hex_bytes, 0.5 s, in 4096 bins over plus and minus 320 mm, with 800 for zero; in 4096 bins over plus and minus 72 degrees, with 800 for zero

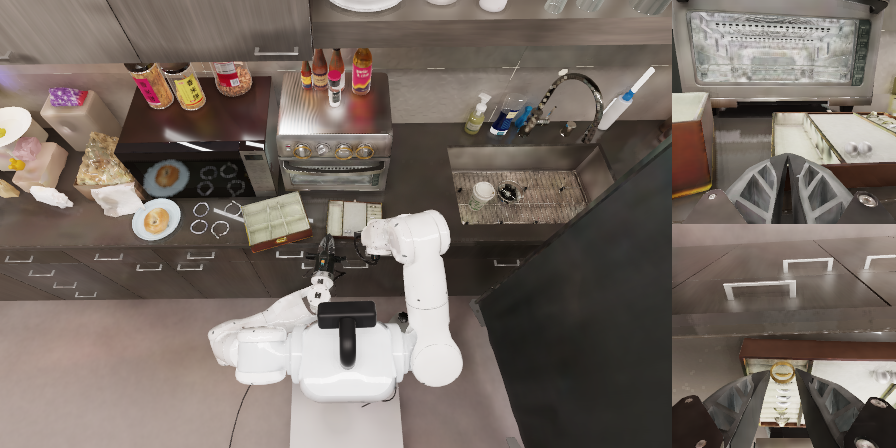R 129 1212 592, 2 88 47, -100 0 4, 21. L -36 1224 589, 12 6 99, 99 0 -12, 0. Camera 1253, -1 88 47, 100 1 0

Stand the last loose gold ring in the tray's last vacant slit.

8058018198007FD802CF38038007FE800800800FFF
